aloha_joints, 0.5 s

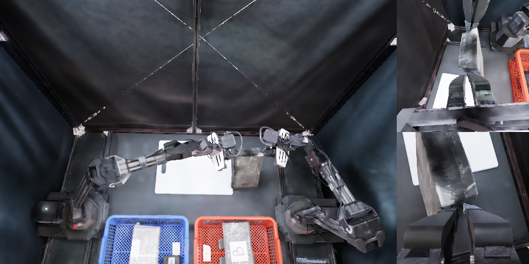R joints -72 -28 34 26 67 -65, 232 -298 223, 14 48 -87, 97 -23 3, 0. L joints 23 32 -26 -11 36 15, 225 -156 205, 16 -74 -65, -98 -22 0, 0. Camera -211 -1 1255, 46 -2 -89, 1 -100 3
[0.396, 0.552, -0.454, -0.194, 0.624, 0.254, 0.00, -1.257, -0.485, 0.599, 0.451, 1.168, -1.128, 0.00]

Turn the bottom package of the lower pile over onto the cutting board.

[0.417, 0.383, -0.284, 0.006, 0.694, 0.268, 0.01, -0.934, -0.366, 0.554, 0.359, 0.799, -0.956, 0.00]
